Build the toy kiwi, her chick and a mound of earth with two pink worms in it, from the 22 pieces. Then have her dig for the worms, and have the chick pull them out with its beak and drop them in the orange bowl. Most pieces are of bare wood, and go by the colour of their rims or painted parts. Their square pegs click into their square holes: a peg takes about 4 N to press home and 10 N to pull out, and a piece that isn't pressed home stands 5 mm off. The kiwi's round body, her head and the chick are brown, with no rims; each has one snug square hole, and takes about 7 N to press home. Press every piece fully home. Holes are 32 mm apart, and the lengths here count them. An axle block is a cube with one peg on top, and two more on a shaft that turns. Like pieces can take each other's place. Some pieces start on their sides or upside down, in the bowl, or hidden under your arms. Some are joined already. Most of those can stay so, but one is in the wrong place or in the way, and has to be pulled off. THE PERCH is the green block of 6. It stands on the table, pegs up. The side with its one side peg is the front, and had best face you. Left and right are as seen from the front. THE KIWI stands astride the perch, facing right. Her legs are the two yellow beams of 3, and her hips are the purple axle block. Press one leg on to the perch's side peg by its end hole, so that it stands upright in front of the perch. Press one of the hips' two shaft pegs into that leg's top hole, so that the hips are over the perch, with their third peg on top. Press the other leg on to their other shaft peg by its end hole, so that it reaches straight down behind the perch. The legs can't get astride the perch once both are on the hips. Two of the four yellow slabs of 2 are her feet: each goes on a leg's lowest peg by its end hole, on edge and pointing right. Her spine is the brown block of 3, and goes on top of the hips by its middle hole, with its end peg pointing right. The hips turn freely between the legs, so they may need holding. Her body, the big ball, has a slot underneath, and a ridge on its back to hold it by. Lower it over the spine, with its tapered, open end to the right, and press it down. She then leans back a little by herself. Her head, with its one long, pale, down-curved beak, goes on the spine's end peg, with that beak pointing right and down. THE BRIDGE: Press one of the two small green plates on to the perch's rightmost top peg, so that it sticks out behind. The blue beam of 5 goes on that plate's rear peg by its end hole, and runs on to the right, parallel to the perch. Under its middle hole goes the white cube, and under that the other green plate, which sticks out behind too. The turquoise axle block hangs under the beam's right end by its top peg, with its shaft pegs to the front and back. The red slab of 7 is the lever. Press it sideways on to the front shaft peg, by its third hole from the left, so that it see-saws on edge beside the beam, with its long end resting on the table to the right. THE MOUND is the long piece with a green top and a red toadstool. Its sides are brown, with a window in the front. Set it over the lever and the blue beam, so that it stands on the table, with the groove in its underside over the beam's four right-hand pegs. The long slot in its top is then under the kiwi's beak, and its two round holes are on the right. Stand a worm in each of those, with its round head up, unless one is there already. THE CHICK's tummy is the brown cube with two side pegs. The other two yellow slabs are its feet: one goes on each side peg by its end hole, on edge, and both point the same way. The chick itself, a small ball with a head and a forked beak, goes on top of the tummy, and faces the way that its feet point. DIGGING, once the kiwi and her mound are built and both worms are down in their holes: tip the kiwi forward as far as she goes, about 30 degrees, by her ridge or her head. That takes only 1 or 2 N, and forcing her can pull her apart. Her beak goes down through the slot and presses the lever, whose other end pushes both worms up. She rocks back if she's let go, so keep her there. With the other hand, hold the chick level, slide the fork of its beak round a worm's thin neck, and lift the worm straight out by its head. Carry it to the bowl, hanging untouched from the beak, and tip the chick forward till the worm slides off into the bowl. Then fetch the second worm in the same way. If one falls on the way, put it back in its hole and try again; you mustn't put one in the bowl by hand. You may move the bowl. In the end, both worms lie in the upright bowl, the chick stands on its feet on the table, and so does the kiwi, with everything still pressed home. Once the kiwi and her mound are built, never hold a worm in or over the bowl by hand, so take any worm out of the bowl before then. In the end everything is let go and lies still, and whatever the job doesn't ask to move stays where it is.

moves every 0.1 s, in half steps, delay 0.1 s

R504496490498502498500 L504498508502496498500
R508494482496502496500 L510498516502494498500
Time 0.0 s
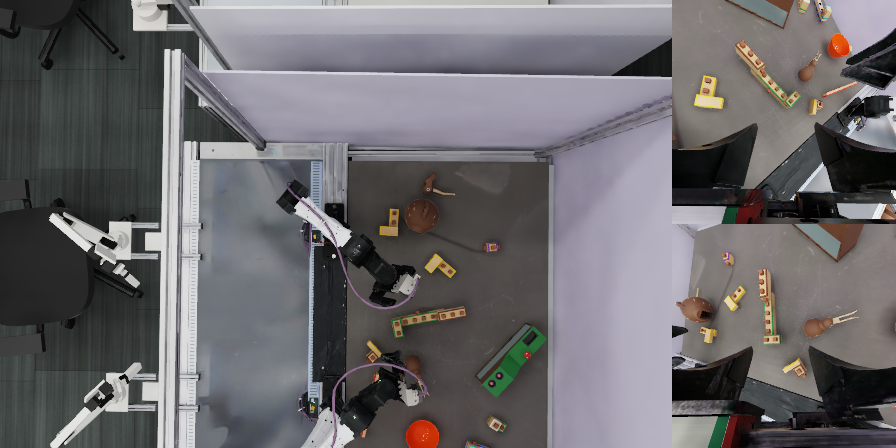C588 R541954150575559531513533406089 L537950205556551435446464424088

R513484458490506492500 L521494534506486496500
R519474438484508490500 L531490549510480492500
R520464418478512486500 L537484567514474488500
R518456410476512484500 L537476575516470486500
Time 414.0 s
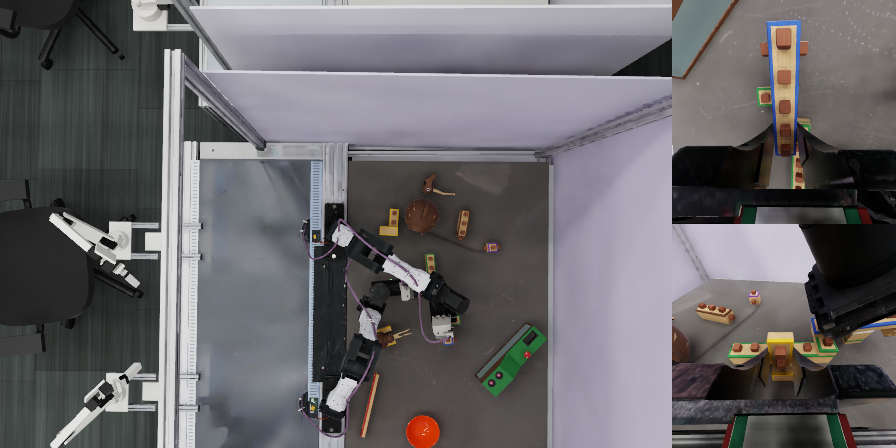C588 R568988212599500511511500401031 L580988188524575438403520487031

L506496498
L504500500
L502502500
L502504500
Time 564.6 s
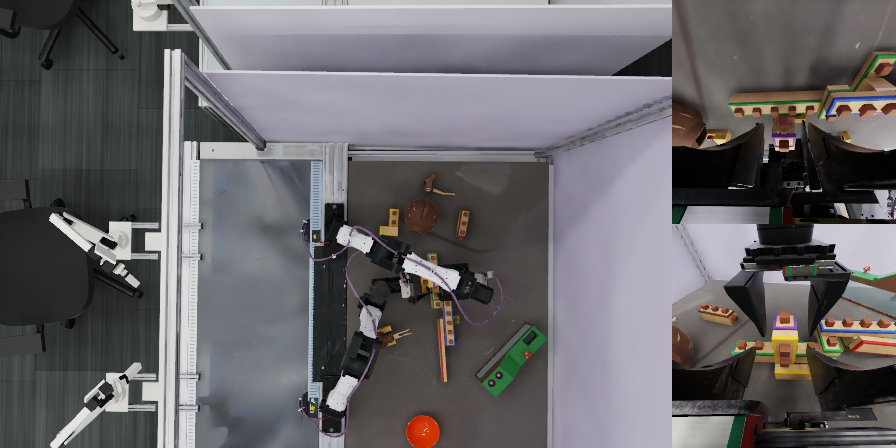C588 R568988215599499511511500401080 L576987213502600496508496400067

R504498486502508500500 L502476510
R502498486502508502500 L504458512
R494490486502508502500 L516436524498500490500
R486482486502508502500 L525424538496500486500
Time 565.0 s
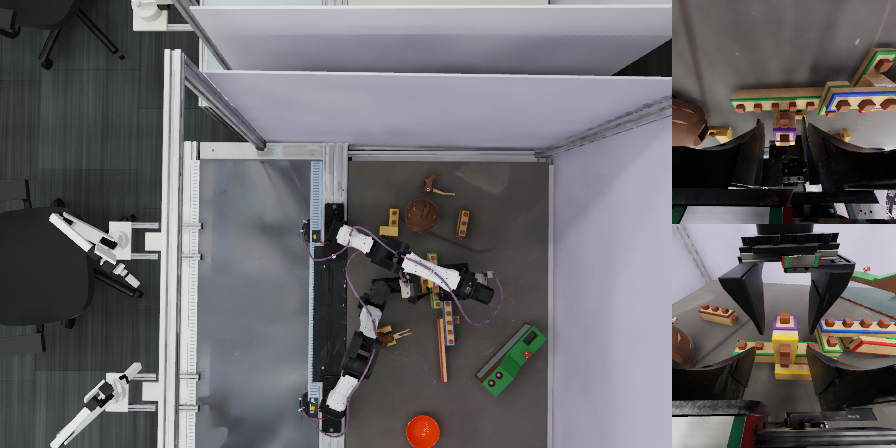C588 R568988215599499511511500401080 L576984213501600496508496400067

R474462487500508502500 L533420567492500476500
R468440487500508502500 L546416585487502468500
R474408493500504500500 L550418601487504458500
R482382496502502500500 L552426605489508452500
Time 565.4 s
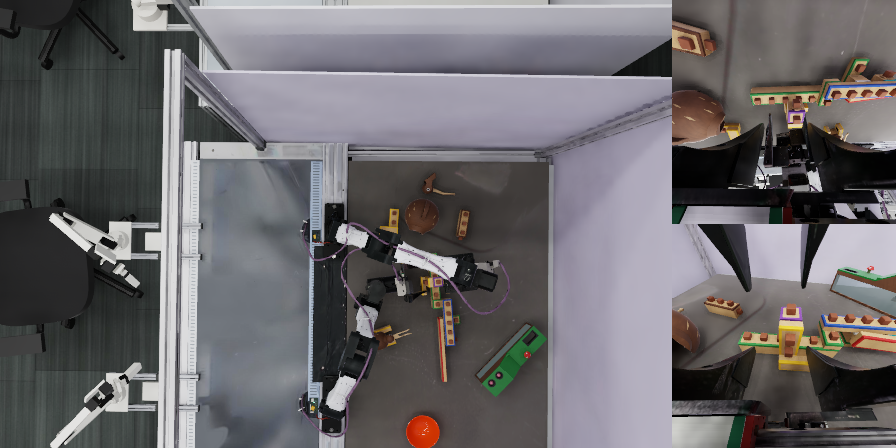C588 R564988216599500515515497401080 L580971222513599491511489401067

R494390502498498500500 L546444597495510454500
R502412508492492502500 L546456585499512456500
R506438514488490502500 L545468569501512460500
R507458528484482504500 L541474571503512458500
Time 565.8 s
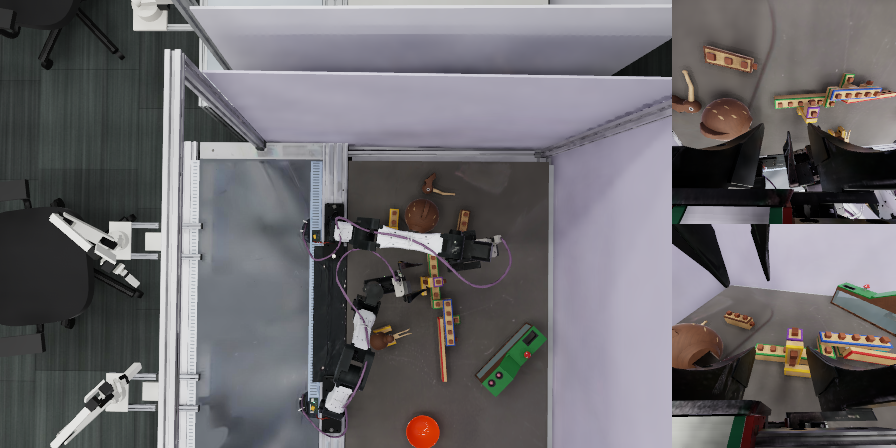C588 R561975219598500520520497402080 L583960238533593486509482402067

R507458540484478504500 L541474577505510456500
R509452538490480502500 L537478569507510460500
R509450542492476502500 L539474575511508456500
R509452546492472502500 L537476577513510452500
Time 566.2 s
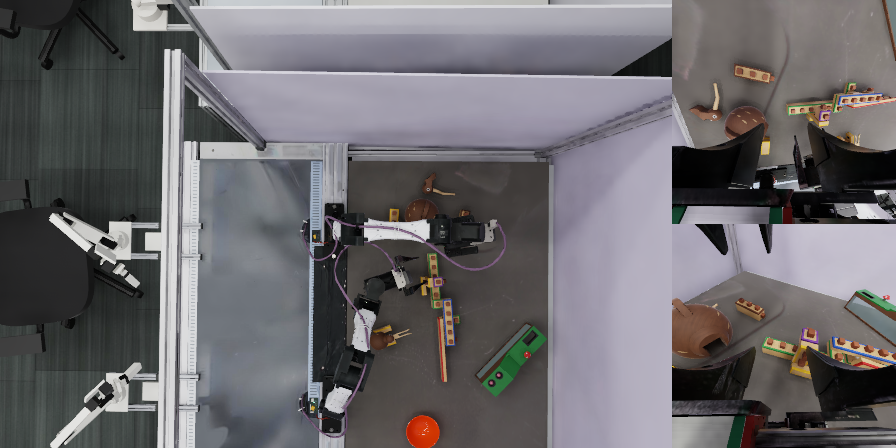C588 R560977225594506533533487407080 L584955249548587486506481402067

R511450536494478502500 L533488565513508460500
R509452538494476504500 L531482575517506458500
R507454540494474504500 L533476577519506452500
R511452530496480504500 L531484563517508460500
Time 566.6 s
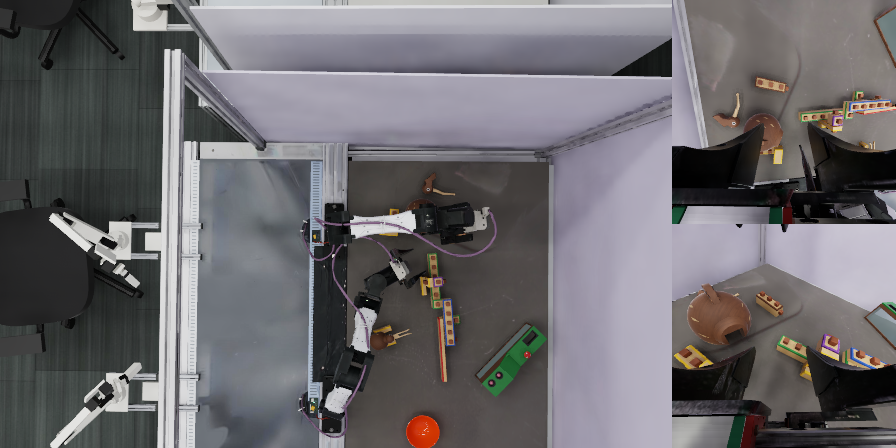C588 R557979233587512548550481415080 L584953260561578489503484401067

R509454532496476504500 L523480572521504460500
R507458534494474506500 L525472570525506458500
R501460540492468508500 L519480566525506462500
R497460542492464510500 L519480564523504466500
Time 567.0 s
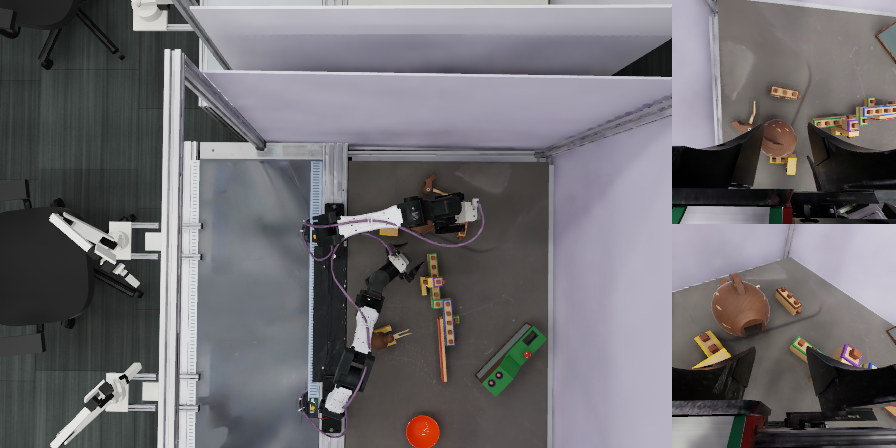C588 R554981240576520562565478427080 L582952269573568494501491400067

R489466540490462512500 L527480541519504472500
R485472534490462514500 L530488525516506480500
R481474530490462514500 L530496517512504486500
R479474526490462516500 L528498515510504490500
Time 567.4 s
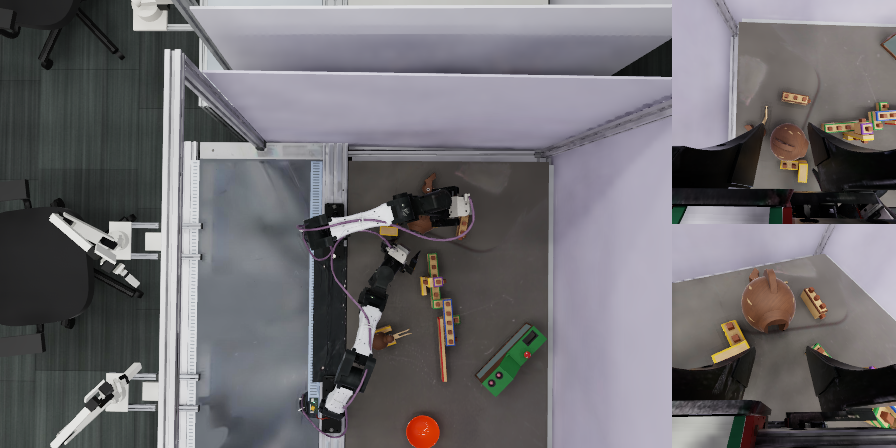C588 R548983248556532576583480448080 L581949274580561498500497400067

R476474522490462516500 L526500513508502492500
R474472518490462518500 L524502514508502494500
R470474515492462520500 L524502514506502494500
R468478511492462520500 L524502514506502494500
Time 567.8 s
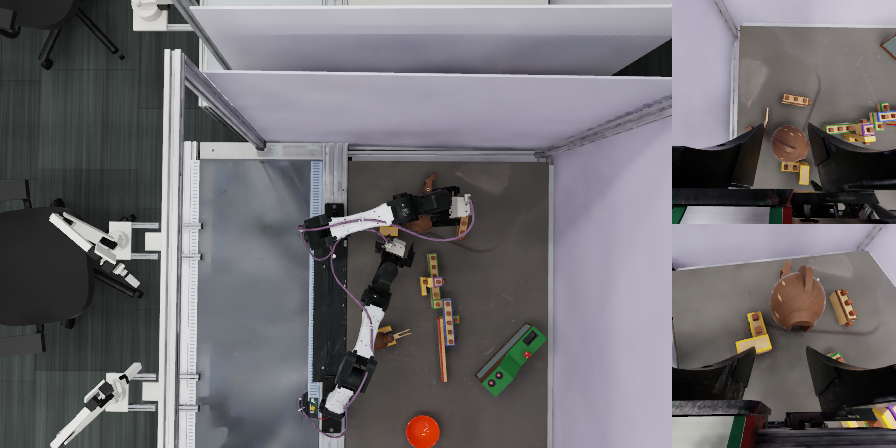C588 R541984251534542584594486469080 L582949274580560498500497400067

R470494505492466520500 L524502514506502494500
R476506502494470518500 L524502514506502494500
R490506500496480514500 L524502514508502494500
R502514498498488510500 L522504514506502494500
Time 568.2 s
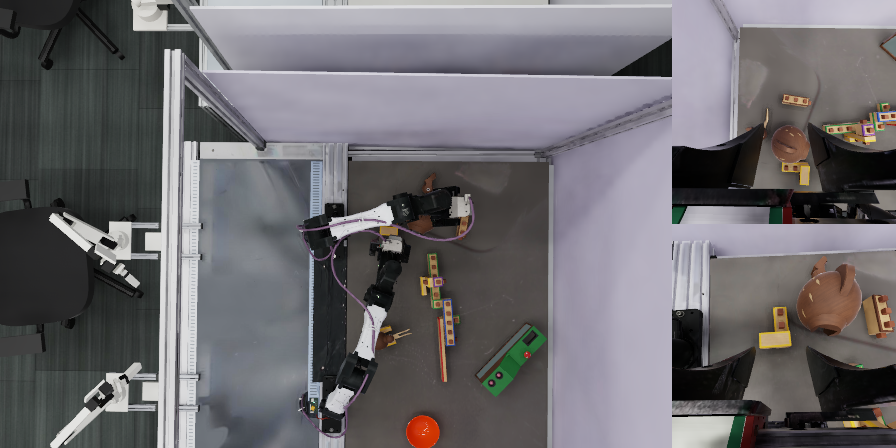C588 R534986252515547587599494486080 L582949274580559498499498400067

R512518500498496506500 L520506512506502496500
R516516500500498504500 L518508510
R520516500 L516508510
R522510500500502500500 L516510510
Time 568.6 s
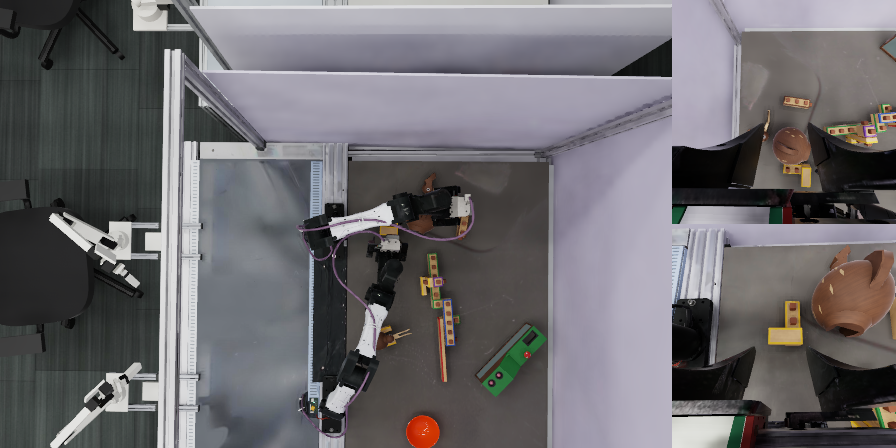C588 R530990252506550587600499494080 L583948274581558498499498400067

R526510500 L516510510
R528508497 L516510510
R530510497502506498500 L516510510
R530510497502506498500 L516510510
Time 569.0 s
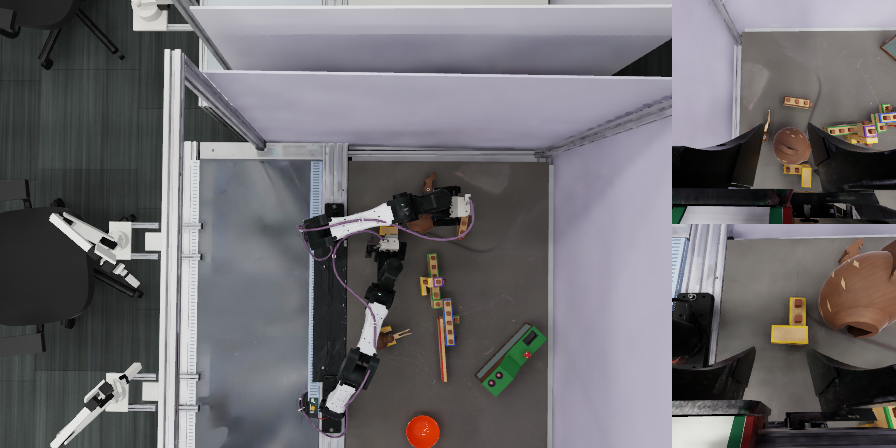C588 R529993252503551586600500496080 L583948274581558498499499400067

R530506497504508498500 L516510510
R532504497504508498500 L516510510
R532498497504510498500 L514510508
R532498497502510498500 L512510506
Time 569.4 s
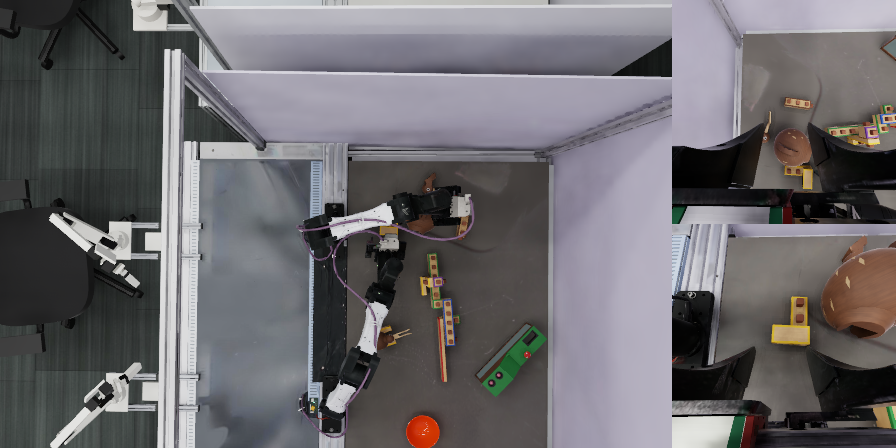C588 R529994252501551586600501498080 L583948275582557498498500400067

R532500495502510498500 L508510504
R532500495502510498500 L504506502
R532500495502510498500 L504506502
R532500495502510498500 L504508502
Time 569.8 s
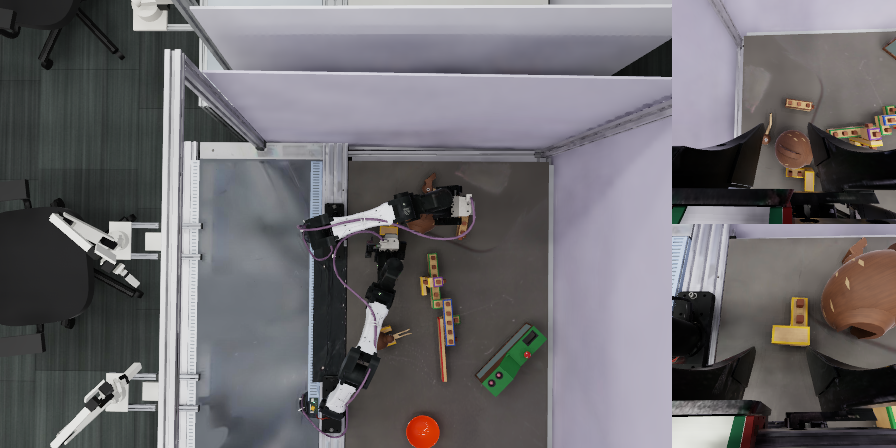C588 R529993252501550586600501498080 L584948275582557499498500400067

R534502495502510498500 L502506502
R530502495502510498500 L502508502
R522502498500508498500 L502508502
R512502498500506498500 L502508502
R510502500500506498500 L502508502
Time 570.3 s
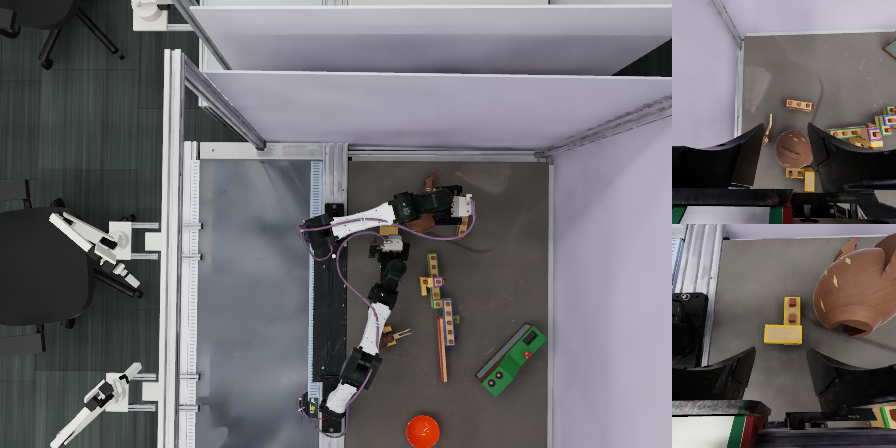C588 R532993252503550587600501496080 L584948275582557499498500400067

R510502500500506498500 L502508502
R508502500500506498500 L502508502
R508502500500506498500 L502508502
R508502500500506498500 L502506502
R510502498500506498500
R510502498498506498500
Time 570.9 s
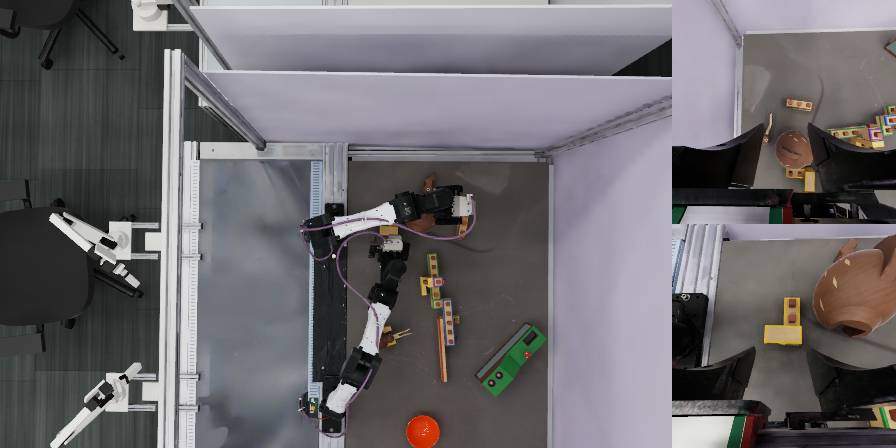C588 R532993252503549587600500496080 L585949276582558499498500400067

R508502498
R506504498
R506504498
R506504498
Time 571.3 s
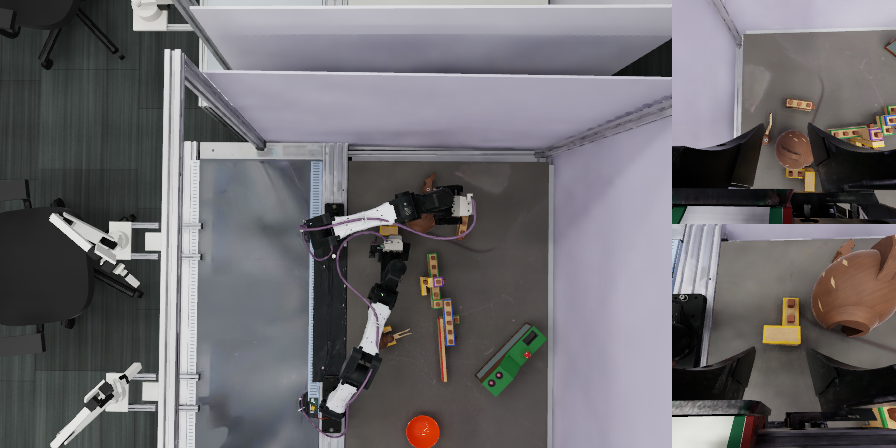C588 R533993252504549587600500495080 L585949276582558499498500400067

R506502498
R506502498
R506502498
R504502498
R502504504
R500508510
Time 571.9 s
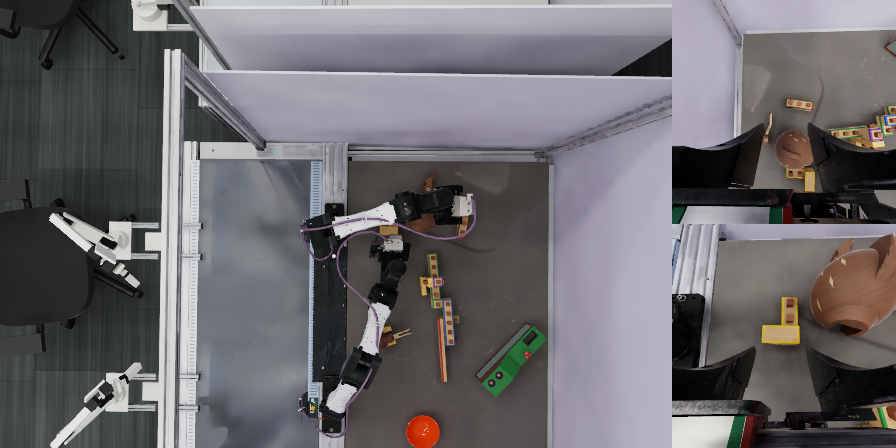C588 R533993252505549587600499494080 L585949276582558499498500400067

R502508510
R504502514
R504490522
R507482528506504500500
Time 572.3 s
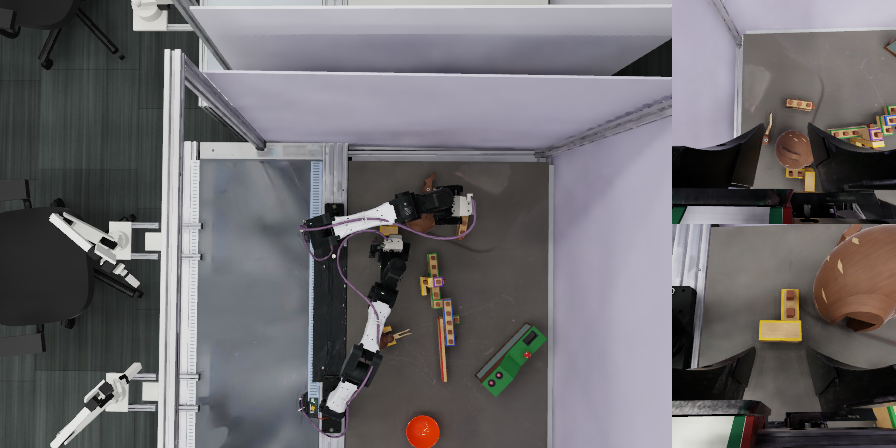C588 R533998252505552585600500494080 L585949276582558499498500400067

R505482532506504500500
R501484528
R499486528
R497484530
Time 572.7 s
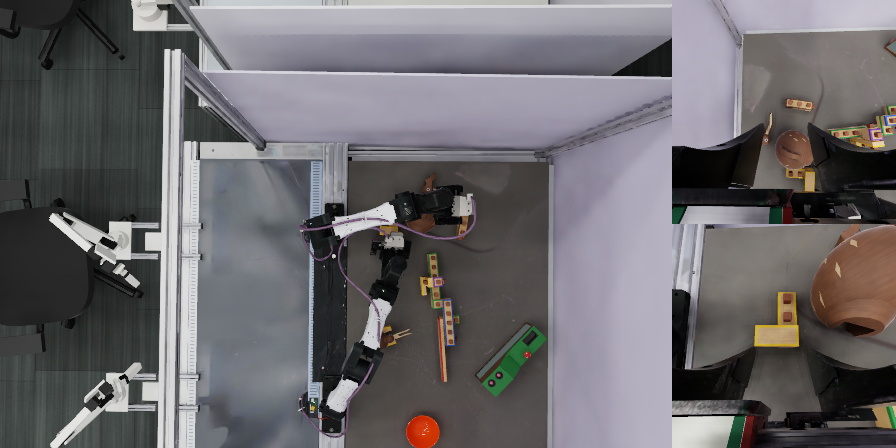C588 R534999254506551586600500493080 L585949276582558499498500400067

R495484532
R495484534
R493486528
R491486528
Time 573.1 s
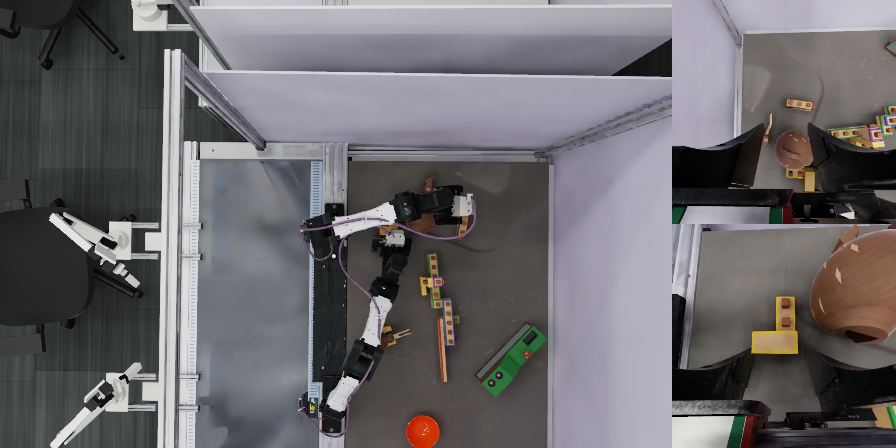C588 R535999256507551586600499492080 L585949276582558499498500400067

R491488526
R490486524
R490484518
R490484512
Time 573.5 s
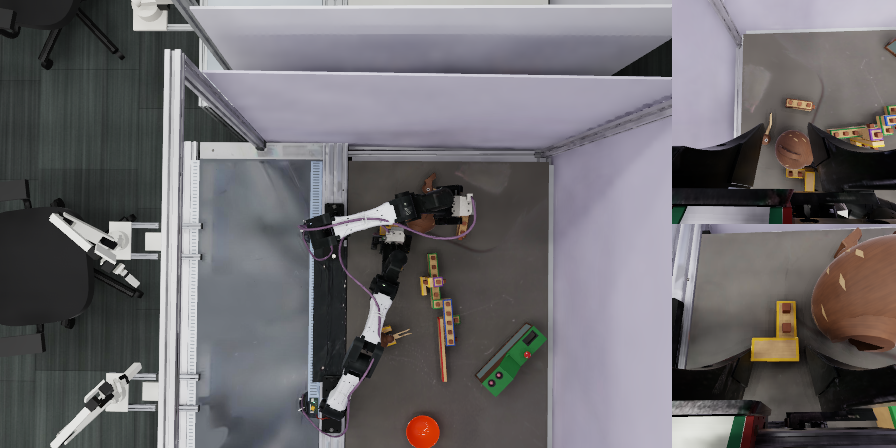C588 R535999259507550586600499493080 L585949276582558499498500400067

R492482512
R492482512
R492482512
R492482512
R492482512
R492482512
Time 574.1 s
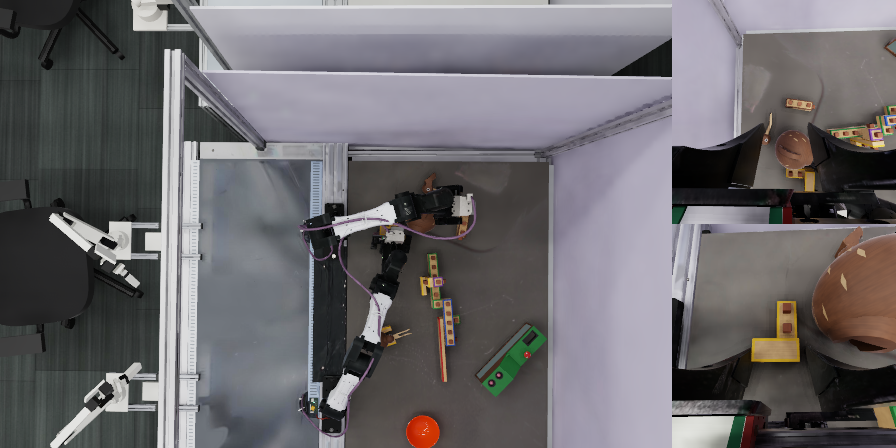C588 R535999259507550586600500492080 L585949276582558499498500400067

R492488508
R496496502
hold
hold
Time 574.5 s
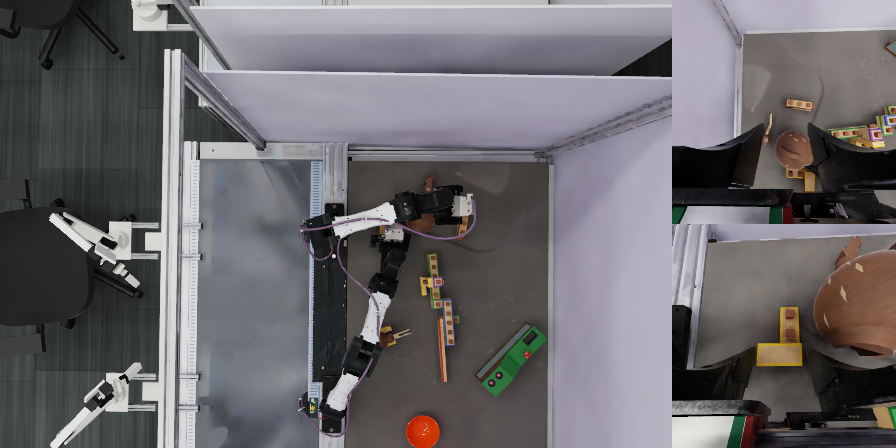C588 R534999260507549587600500492080 L585949276582558499498500400067

hold
R502500500500500500460
R502498500500500500460
R502498500500500500460
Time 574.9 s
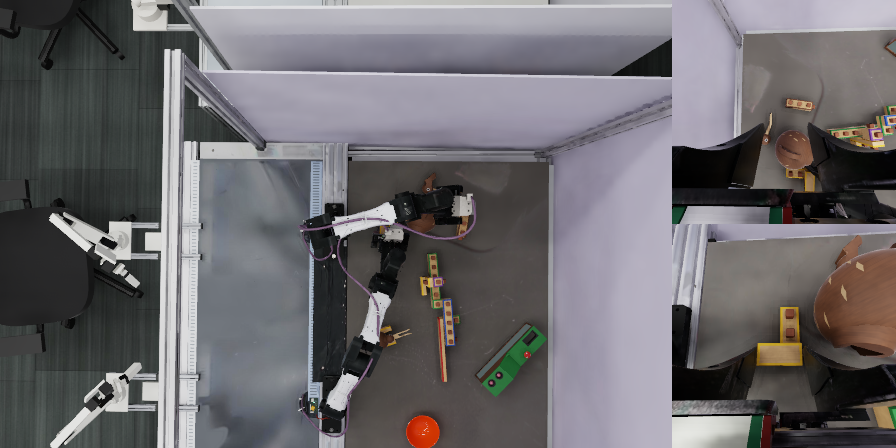C588 R534999260506550587600500492067 L585949276582558499498500400067

R502498500500500500460
R502498500500500500460
R502498500500500500460
hold
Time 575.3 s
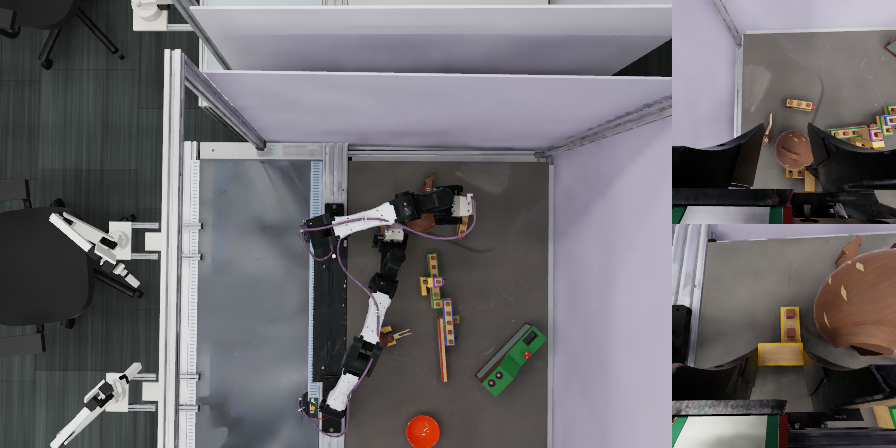C588 R534999260506550587600500492063 L585949276582558499498500400067

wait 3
R502494500
R502486500
R502468500
R504450500
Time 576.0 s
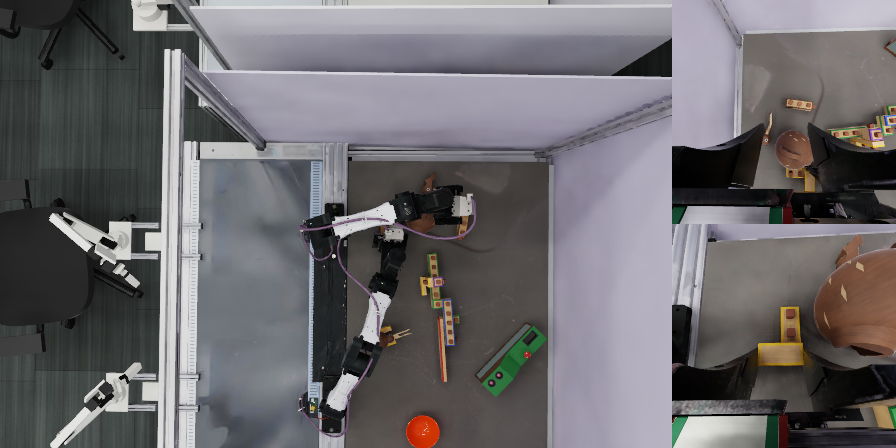C588 R534999260506550586600501492063 L585949276582558499498500400067

R506422500
R508394498
R508390500506500496490
R512370494510498496490
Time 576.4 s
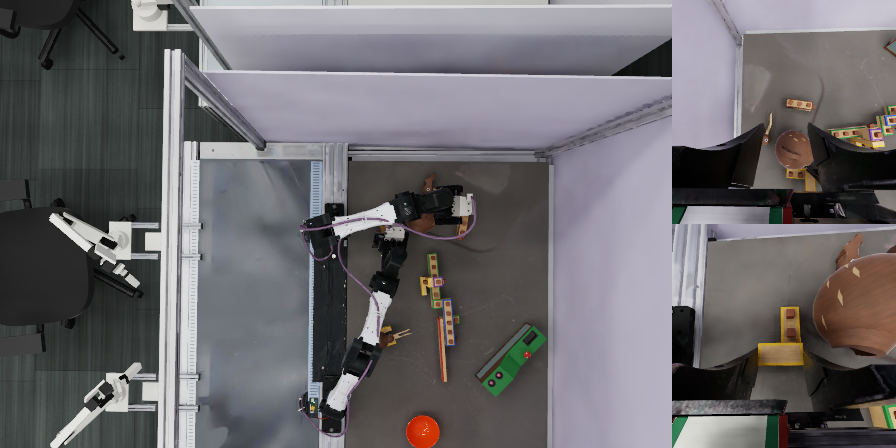C588 R534996260506553584600502492063 L585949276582558499498500400067

R514352488512496494490
R518342486514496494490
R520336478516492494490 L500498498
R525338468518490494490
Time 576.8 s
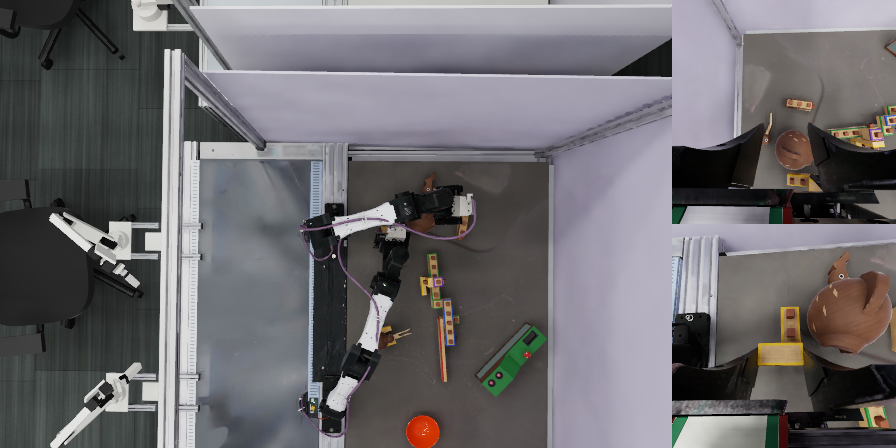C588 R534983260505553585600502493063 L585949276582558499498500400067

R529352459516488494490 L500496498
R533362449518486492490 L498490494500504500500
R531368443520482490490 L496484488500506502500
R527374437520480490490 L494478486500510502500
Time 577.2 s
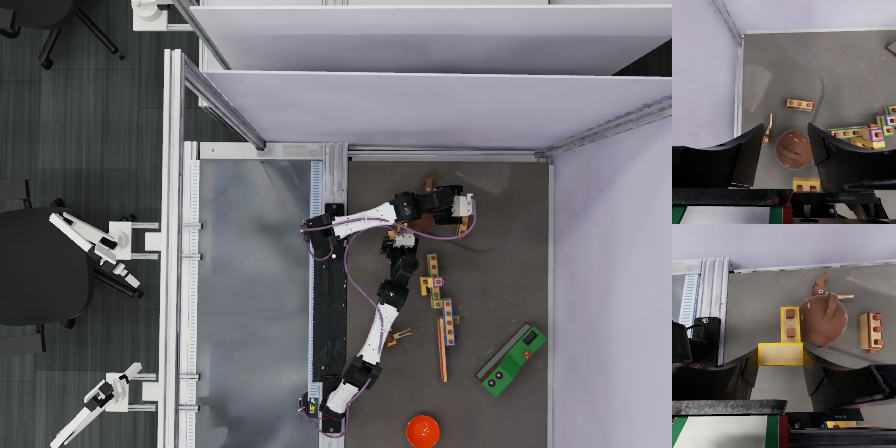C588 R540971255504550587600502495063 L585949276582558499498501400067

R523380430520478488490 L490474476502516502500
R517394424518476490490 L485474466502524504500
R513410422516476490490 L479480458500528506500
R506416418516474490490 L475482450500534506500
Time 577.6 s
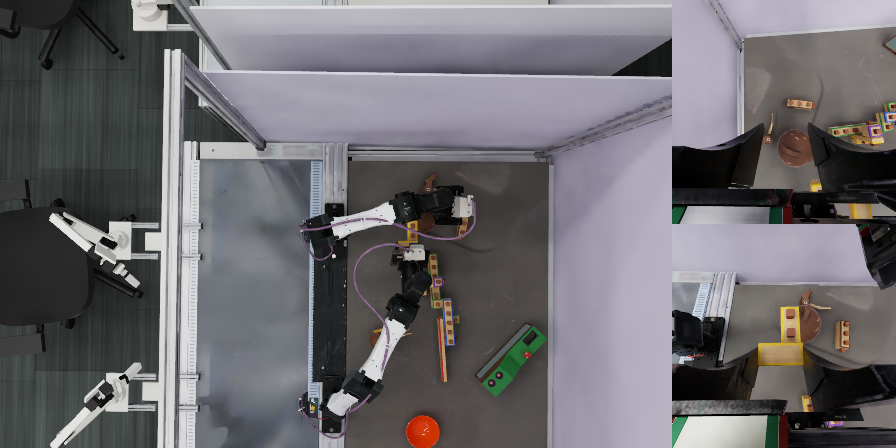C588 R546957247500543591600499500063 L584946275581558497494503400067

R502418416518474488490 L471486445500538504500
R498416416518474488490 L469490439500542504500
R494412414520474486490 L465490435500544502500
R490412414522474486490 L463484431500546500500
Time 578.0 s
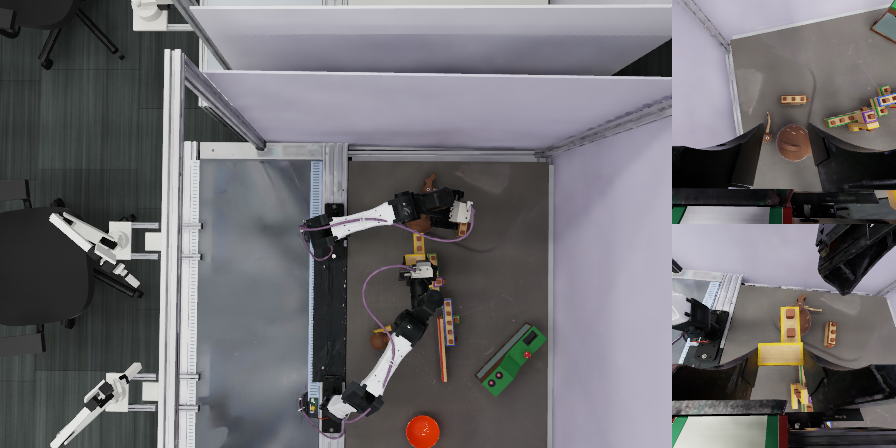C588 R551948236495537593600496507063 L582946271579560487481504402067

R486418412520474486490 L463482429500546498500
R482424408522474484490 L459482425500550496500
R480428406522474484490 L456486421500552496500
R476444416520476486490 L457488429498548498500
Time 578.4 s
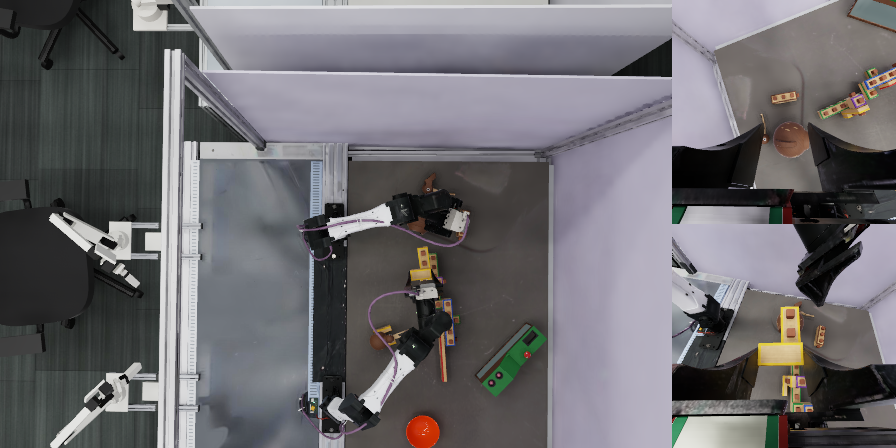C588 R553938225490530595599490513063 L578945265576560475464506407067

R477464426520476484490 L451490423496550496500
R475488432520476482490 L446492419496554496500
R473526445518478484490 L438490411494560494500
R477548454516482484490 L432492405492564494500
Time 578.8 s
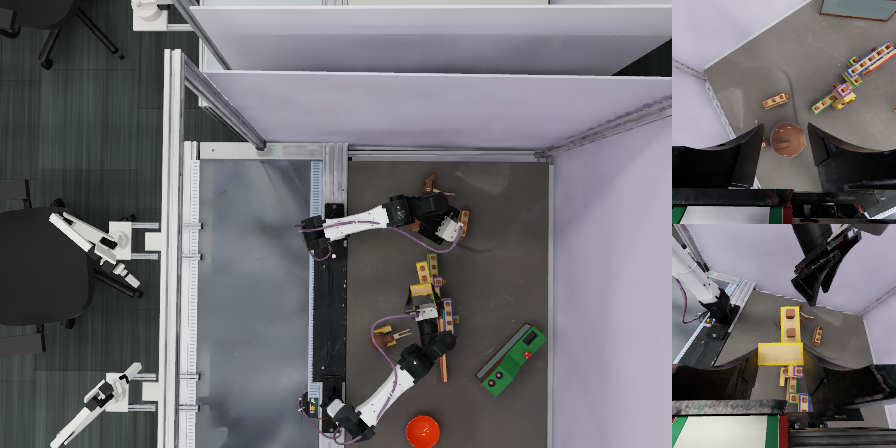C588 R552936214485525596597486519063 L575943258571558461447509416067

R479546468516486484490 L426494405490564494500
R480534476516488484490 L424496405490564494500
R484504482516490484490 L420496406486564492500
R486480486516490484490 L418494406484564490500
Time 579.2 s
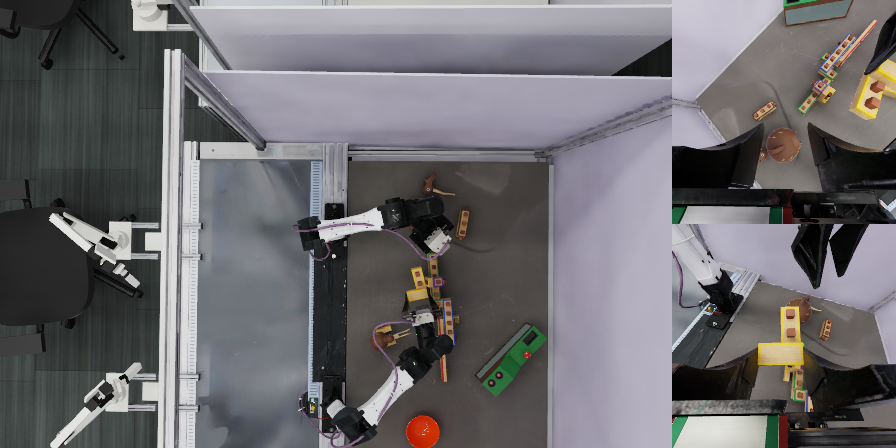C588 R551948210482524595597486522063 L569941249563554444428513432067

R488468488516492484490 L414490408482564490500
R486468486514492486490 L414486412480562488500
R486474486512492490490 L429488427482548494500
R486478484508494492490 L431494433480544494500
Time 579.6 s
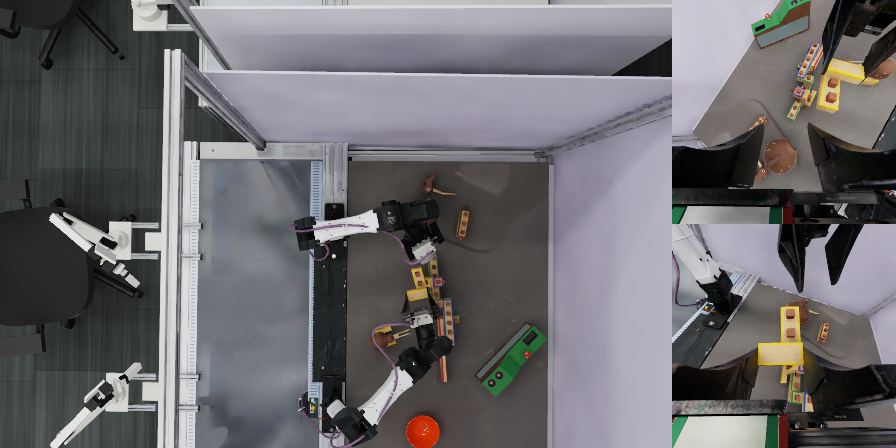C588 R551947210481522596596482523063 L561939240552547429415518451067

R486482484508494492490 L435498437480540496500
R486484484508494492490 L435502439480538496500
R486484484508494492490 L443500449482530500500
R486484484506494492490 L447502455482528500500
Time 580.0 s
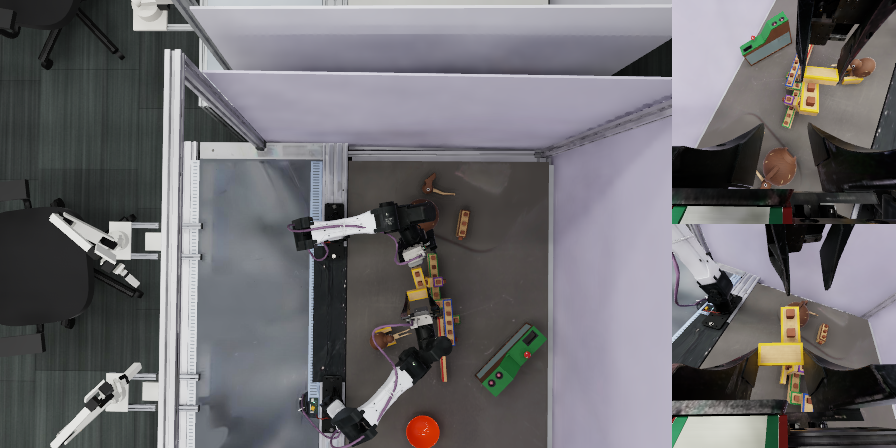C588 R551947210481521596596481523063 L556938234543541420410523464067

R486484484506494494490 L451504459482524502500
R484484484506494494490 L451510459482524504500
R484484484506494494490 L451510461482522504500
R486484484506494494490 L457504465484520504500
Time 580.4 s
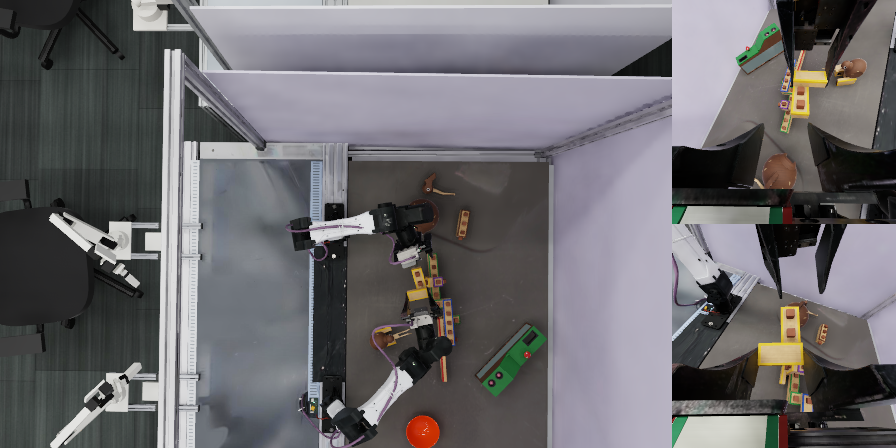C588 R551947210481521596595481523063 L554939232540538416409525468067

R484484484506494494490 L459506467486518504500
R484484484506494494490 L461510469486518506500
R486484484506494494490 L461512469486516506500
R484484484506494494490 L463508471486514508500
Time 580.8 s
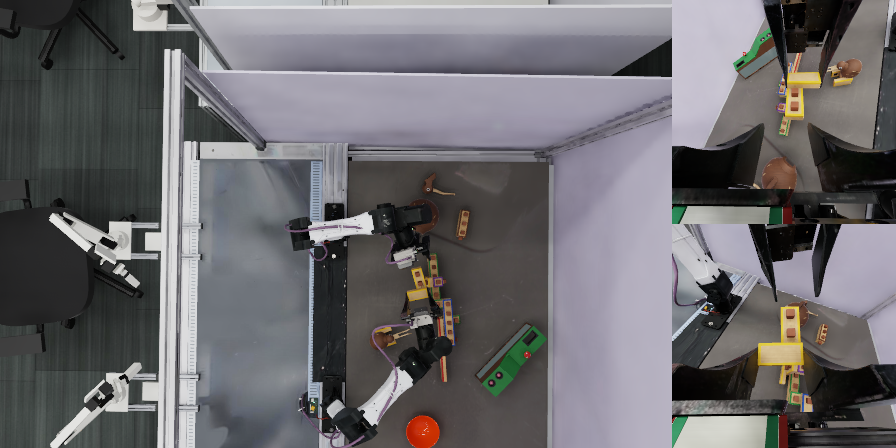C588 R551947210481521596595481523063 L553940231537536415408527471067

R484484484506494494490 L467504473486512508500
R486484484506494494490 L470498475486512506500
R484484484506494494490 L472498477486512506500
R484484484506494494490 L472500477488512508500
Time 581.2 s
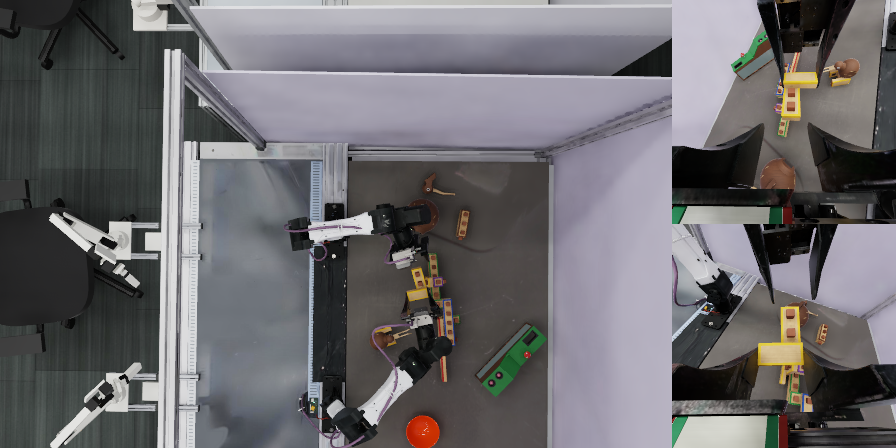C588 R551947210481521596595481523063 L552940230536536414408527472067

R484484484506494494490 L474500479488510508500
R486484484506494494490 L474500479488510508500
R486484484506494494490 L472500479488510510500
R486486486506496494490 L472500479488510510500
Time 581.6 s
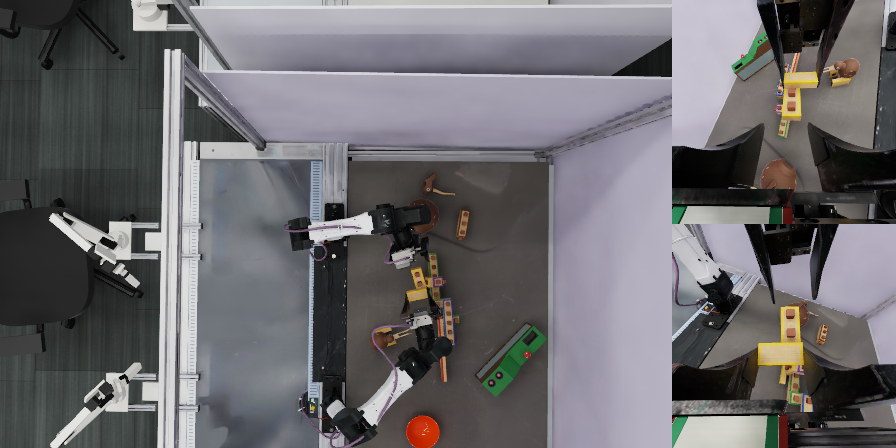C588 R551946210481521596595480523063 L552940230536535414408527473067

R488490488504496496490 L472500479488510510500
R488494490504496496490 L472500479488510510500
R490492492504496496490 L472500479488510510500
R490492492504496496490 L474500481488508510500
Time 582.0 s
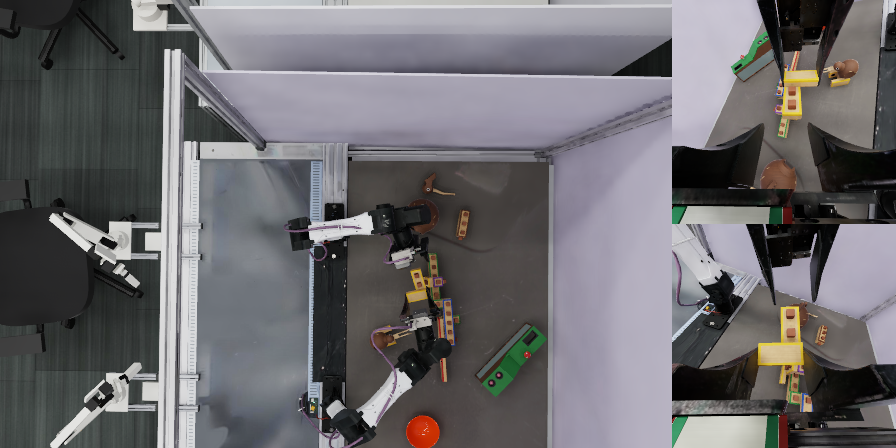C588 R550946209481520596595480523063 L551940230535535413407527473067

R490492492504496496490 L476502482490508510500
R490492492504496496490 L478502482490506510500
R490492492504496496490 L478502484490506510500
R492492492504496496490 L478502484490506510500
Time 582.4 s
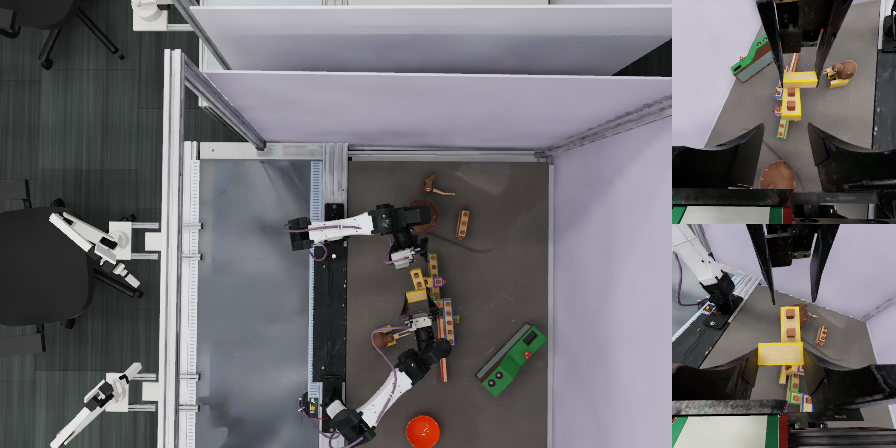C588 R550946209480520596595479524063 L551940229535534413407527474067

R496494494 L480502484490506508500
R500496496 L480502484490506508500
L480502484490506508500
L480500484492506508500
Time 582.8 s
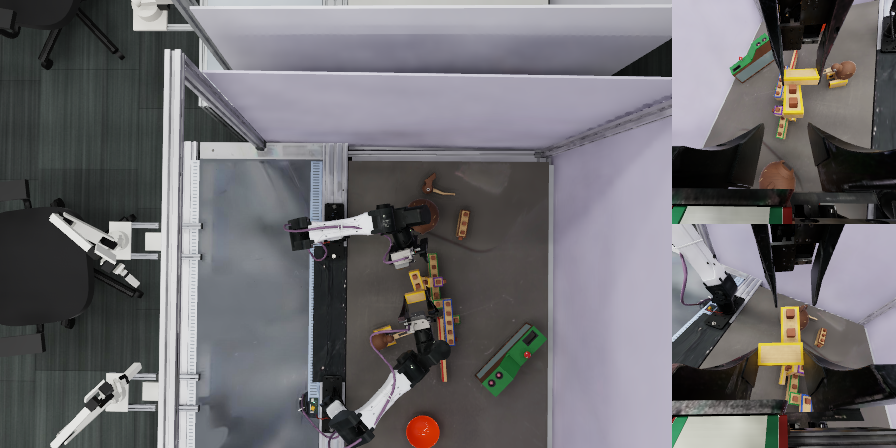C588 R549944208479519596594477525063 L551940229534534413407527474067

L480500484492506508500
L482500486492506508500
L484500490492504508500
L484500490494504508500
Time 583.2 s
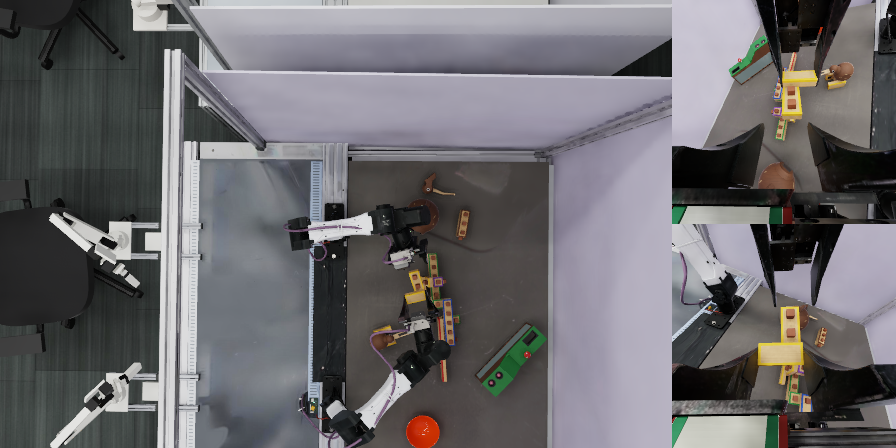C588 R549945208479519596594477525063 L550940228533533412407526475067

L484502490494504508500
L486502492494504508500
L486500490492502506500
L486498486492502506500
L486498486492502504500
L488494486492502502500
